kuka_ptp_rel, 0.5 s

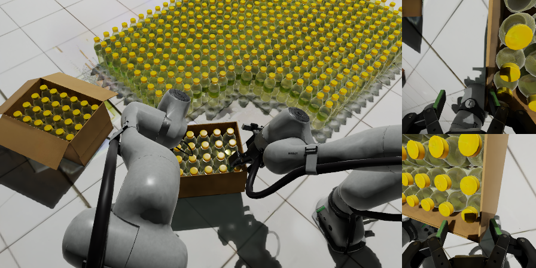R joints 31 -31 38 -165 62 150 20, 174 -13 180, 2 42 -91, -4 -91 -42, 80. L joints 0 -42 -32 -162 -1 108 -14, 237 322 208, -13 42 -90, -12 -91 -41, 80. Camera -321 247 1191, 55 -12 -82, -19 -98 2

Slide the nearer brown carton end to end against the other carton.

R: PTP_REL {A1 0.30, A2 0.78, A3 1.24, A4 0.64, A5 1.76, A6 1.14, A7 0.42}
R: GRIP(79.5)
L: PTP_REL {A1 -0.17, A2 -1.27, A3 -0.50, A4 -2.55, A5 0.89, A6 2.29, A7 -0.70}
